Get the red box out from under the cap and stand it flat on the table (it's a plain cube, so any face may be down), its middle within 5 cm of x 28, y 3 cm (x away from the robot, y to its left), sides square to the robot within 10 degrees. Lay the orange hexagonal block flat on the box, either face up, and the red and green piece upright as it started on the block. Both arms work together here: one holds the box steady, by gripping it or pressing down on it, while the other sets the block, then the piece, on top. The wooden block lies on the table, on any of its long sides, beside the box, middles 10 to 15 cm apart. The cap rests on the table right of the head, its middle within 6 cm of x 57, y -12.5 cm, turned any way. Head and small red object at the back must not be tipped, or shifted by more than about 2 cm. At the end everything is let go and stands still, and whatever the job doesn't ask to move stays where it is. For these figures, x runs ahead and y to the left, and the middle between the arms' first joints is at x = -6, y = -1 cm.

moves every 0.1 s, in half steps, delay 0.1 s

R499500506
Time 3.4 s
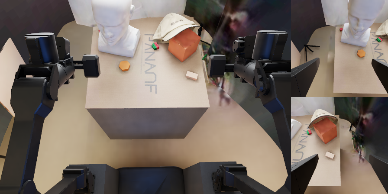C565 R569632343499567574600500501087 L443629342499565576600500501087

R494504521503498500500
R488508543506494501500
R483512562510490502500
R477518577511488504500
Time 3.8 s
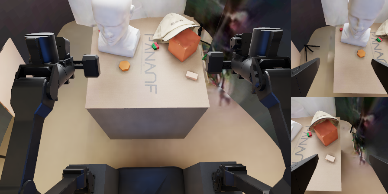C565 R567634351497565576600501504087 L443629342499565576600500501086

R472524589513486503500
R470532596513486503500
R467538599515484503500
R465542597517482502500
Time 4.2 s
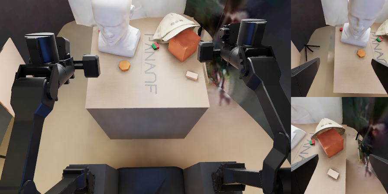C565 R562641369488558580599503513087 L443629342499565576600500501086

R462552593517482502500
R464554586517484502500
R463556576515484503500
R466554566517484502500
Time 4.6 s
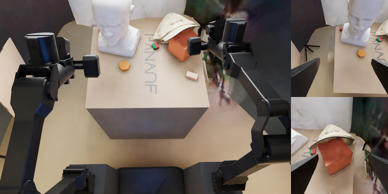C565 R555653387477549584597502525087 L443629342499565576600500501086

R467552555516484500500
R470550542513486500500
R475540533510490500500
R482530522507492502500
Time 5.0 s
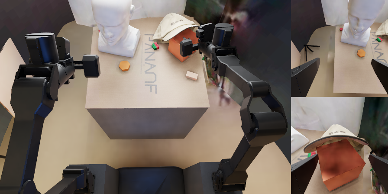C565 R549663396469542585594501534087 L443629342499565576600500501086

R490514513506494501500
R494504505
R497498503
R497500500
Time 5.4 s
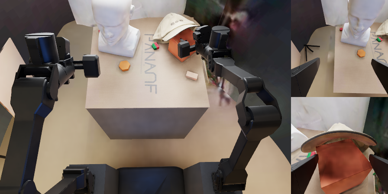C565 R548666397467540586593500536087 L443629342499565576600500501086

hold
hold
hold
R498496501
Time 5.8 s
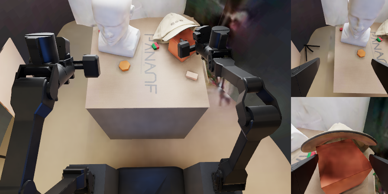C565 R548665398467540586593500536087 L443629342499565576600500501086

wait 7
R496504511500500500460
R489508522500500500460
R487508526500500500463
R487508526500500500485
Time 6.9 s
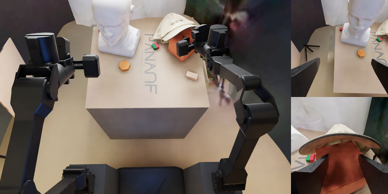C565 R546667401466540585593500537028 L443629342499565576600500501086

R489508524500500500506
R491506520
R493508513
R496512508
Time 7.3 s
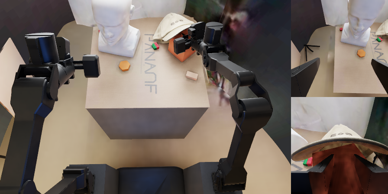C565 R544668405466540585593500537033 L443629342499565576600500501086

R499514506
R498512504
R500512503
R501512502
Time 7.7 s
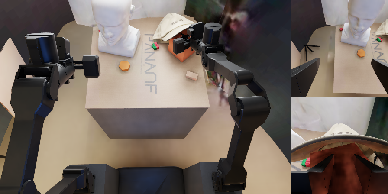C565 R544669406466539586593499537033 L443629342499565576600500501086

R497510490
R491510476
R491510469
R488512469
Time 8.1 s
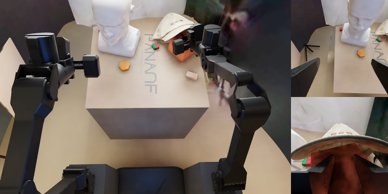C565 R543670403467538586593499536033 L443629342499565576600500501086

R488510469
R488512469
R494510479
R494512479
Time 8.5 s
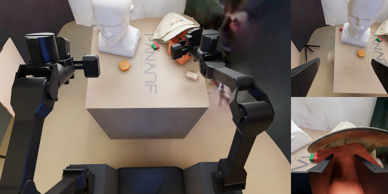C565 R541669398467538587593499536033 L443629342499565576600500501086

R491510473
R489512468
R491510469
R491512469
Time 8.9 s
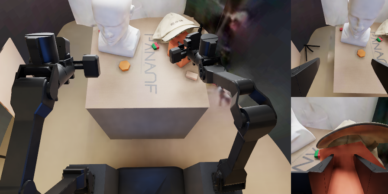C565 R540669393467538587593499536033 L443629342499565576600500501086

R491512469496500501500
R491512473
R494494489
R497478500
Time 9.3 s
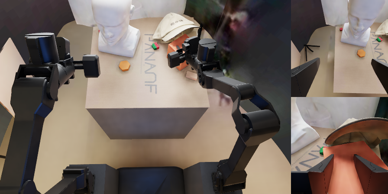C565 R538670388467538586593499536033 L443629342499565576600500501086

R508482509485496494500
R516490513473492489500
R521494514467490485507
R523498512466490484507
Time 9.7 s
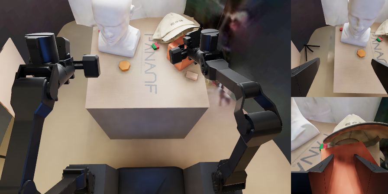C565 R541668390466554577592500540037 L443629342499565576600500501086

R512508508480496491500
R504516502493498498500
R497520500
R498512501
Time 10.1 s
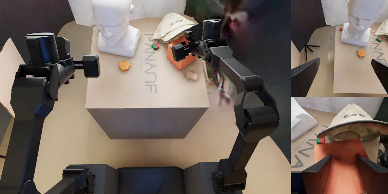C565 R542670391466562571590500543040 L443629342499565576600500501086

R500510500
R500512500
R491512492498508501500
R482510484497516500500
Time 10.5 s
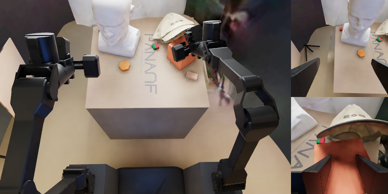C565 R542670391467561572591500542040 L443629342499565576600500501086

R475510479497518500500
R475508479497518500500
R475512479497516503500
R478510479497518503500
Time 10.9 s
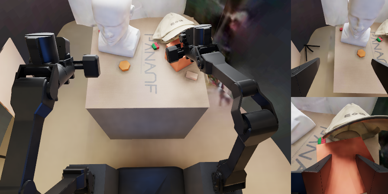C565 R537670388478561576596499529040 L443629342499565576600500501086

R475510479497518503500
R475508479498518501500
R478512476497514500500
R481510474497512500500
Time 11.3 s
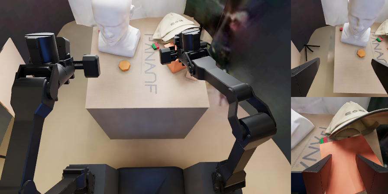C565 R533670384486560579598499518040 L443629342499565576600500501086

R483510473496512501500
R483510473496512501500
R491508482498508501500
R491510482497508500500
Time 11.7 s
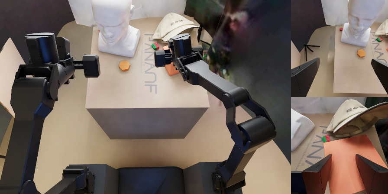C565 R530670380492560579599500510040 L443629342499565576600500501086

R487510477497510500500
R483508473497512500500
R484510474497510503500
R489510480496506501500
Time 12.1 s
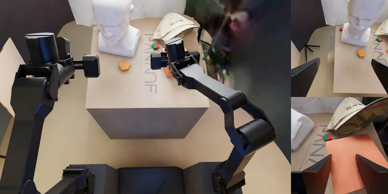C565 R527670376498560580600500503040 L443629342499565576600500501086

R495484491
R497462497
R500450500
R498444501
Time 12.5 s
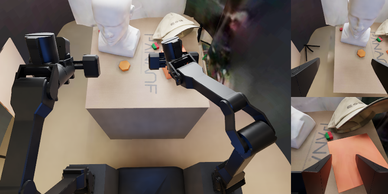C565 R526665374498563578600500503040 L443629342499565576600500501086

R503468500
R500488500
hold
hold
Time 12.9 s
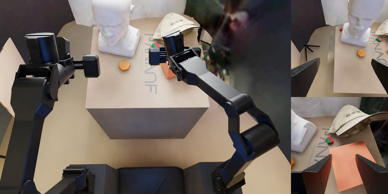C565 R526661375498562578600500503040 L443629342499565576600500501086

hold
R500492500501502502530
R500486500500502500530
R483470501500500500516
R468458502
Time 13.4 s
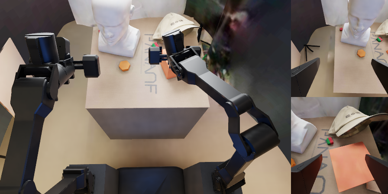C565 R525658375499562578600499502070 L443629342499565576600500501086

R453456502
R448460506
R467476504
R490490500
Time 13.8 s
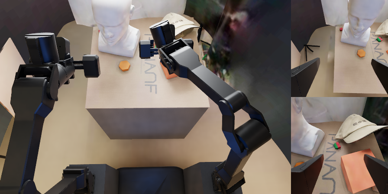C565 R516650375498562578600500503069 L443629342499565576600500501086

hold
hold
hold
hold
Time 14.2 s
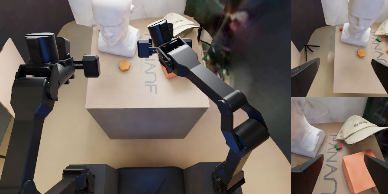C565 R516651376498562578600500502069 L443629342499565576600500501086

R479516506499492498500
R426552523496470498500
R365602534492442496500
R326636530491422495500
R325644512495418497500
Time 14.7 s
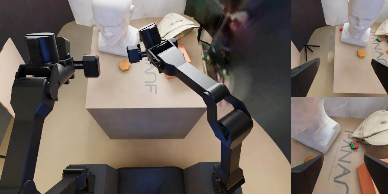C565 R495669381475567570594499535069 L443629342499565576600500501086

R354630497499428498500
R406584491500452500500
R462534497502480499500
R494504502
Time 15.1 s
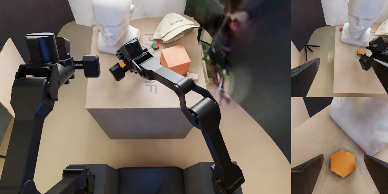C565 R474688380452568555575500566069 L443629342499565576600500501086

R501496502
hold
hold
hold
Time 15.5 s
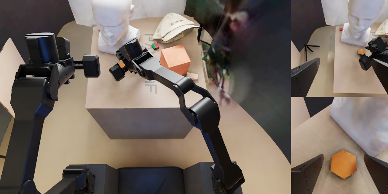C565 R474688380452568555576500566069 L443629342499565576600500501086

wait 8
R500508500
R498512501
R500524500
R502530499
R502528499
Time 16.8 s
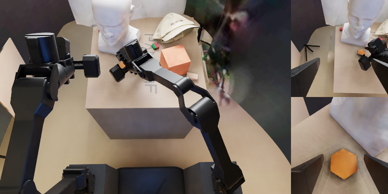C565 R474692380452568556576500566069 L443629342499565576600500501086

R500522500500498500500
R501512502500498500472
R501504502500500500472
R500502500499500498485
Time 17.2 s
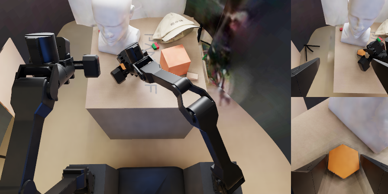C565 R475694380451568556575500566045 L443629342499565576600500501086

hold
hold
hold
R502480496501500502506
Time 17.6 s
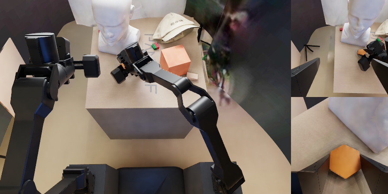C565 R475694380452568555575500566045 L443629342499565576600500501086

R503462495
R516446482
R525440467
R535440454
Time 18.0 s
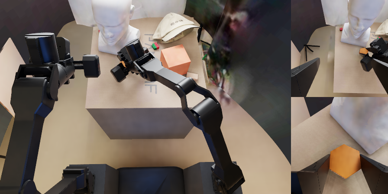C565 R477685377451567556575500566045 L443629342499565576600500501086

R539446446
R536452453
R530460461
R518478478
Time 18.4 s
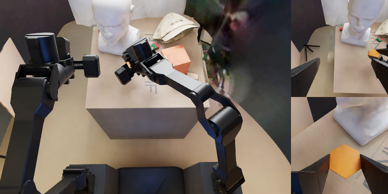C565 R484674368451567556575500566045 L443629342499565576600500501086

R507494492
hold
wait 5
R510496500499502498500
R543490499499508498500
